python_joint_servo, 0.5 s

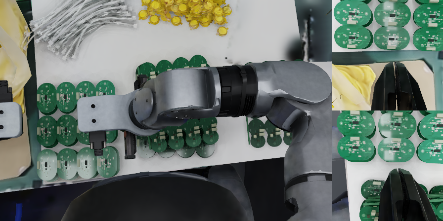R joints -74 -21 64 -14 69 75 -2, 182 66 61, -2 42 -91, 100 2 -1, 0. L joints -61 101 -89 -7 -32 -11 -50, 181 230 63, 0 -42 -91, -100 -1 1, 0. Camera 100 -2 726, 15 -1 -99, -6 -100 0
right.servo_j([-1.284, -0.362, 1.125, -0.240, 1.210, 1.316, -0.033])
right.gripper.move(0.000)
left.servo_j([-1.059, 1.767, -1.558, -0.122, -0.559, -0.187, -0.879])
left.gripper.move(0.000)

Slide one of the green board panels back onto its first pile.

right.servo_j([-1.285, -0.458, 1.145, -0.302, 1.170, 1.279, 0.040])
left.servo_j([-1.086, 1.753, -1.546, -0.229, -0.570, -0.063, -0.846])
